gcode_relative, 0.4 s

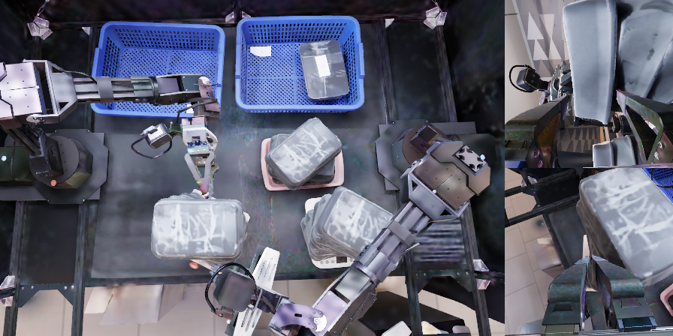R -267 52 291, 33 75 -58, 92 -40 0, 0. L -116 70 277, -100 -2 0, 0 -1 -100, 59. Camera -208 -14 952, 20 -1 -98, -3 -100 1

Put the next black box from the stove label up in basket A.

T1 G91 G1 X22.2 Y-2.9 Z-6.8 A0.0 B0.0 C-0.6 S0.0
T2 G91 G1 X-0.5 Y-0.1 Z-0.2 A0.1 B0.0 C-0.2 S59.8
